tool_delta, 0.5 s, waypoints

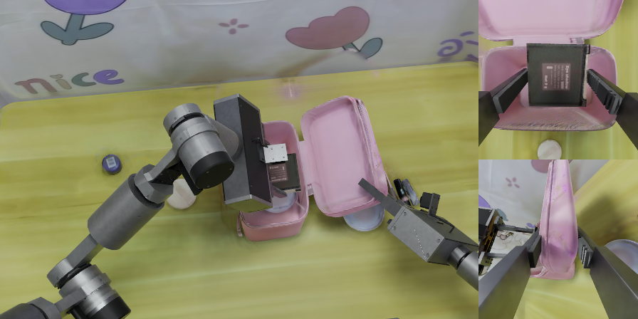R 216 1039 298, -60 39 70, 60 79 8, 30. L 64 1054 326, 43 90 5, 12 0 -99, 64. Camera 1178, 0 95 32, 100 0 0

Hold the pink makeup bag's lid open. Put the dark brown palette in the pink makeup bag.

R500500500500500500470 L467496563500499499459
